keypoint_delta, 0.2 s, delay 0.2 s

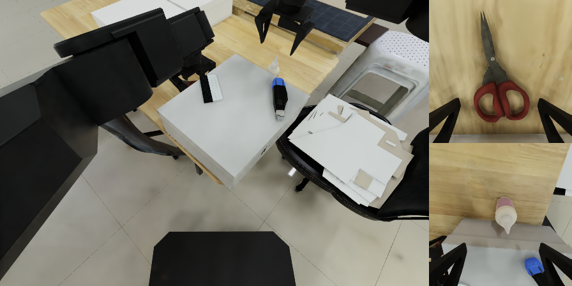R 170 317 491, -1 100 -1, 80 0 -60, 87. L -69 461 484, 1 100 -1, 70 0 72, 95. Base. Camera 474, 0 87 50, 100 1 0

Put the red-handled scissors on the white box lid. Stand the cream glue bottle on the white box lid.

R507535502497500507504501502 L496505499494500495503499504 B500500500
